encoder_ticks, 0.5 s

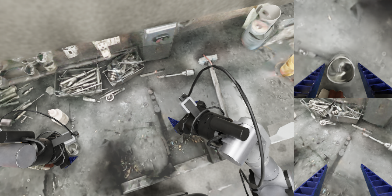R joints -20 -40 -1 -142 -51 90 -80, 391 -151 143, 61 42 -67, 58 -82 1, 79. L joints 81 128 61 -107 121 37 148, 345 297 25, 11 -36 -93, -95 -31 0, 75. Camera 197 5 885, 34 -7 -94, -19 -98 0
1818,1594,2037,435,1471,3074,1143,79,2975,3503,2745,835,3429,2472,3731,75

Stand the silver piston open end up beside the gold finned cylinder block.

1818,1594,2037,435,1471,3074,1143,80,2851,3408,2795,799,3434,2644,3684,76
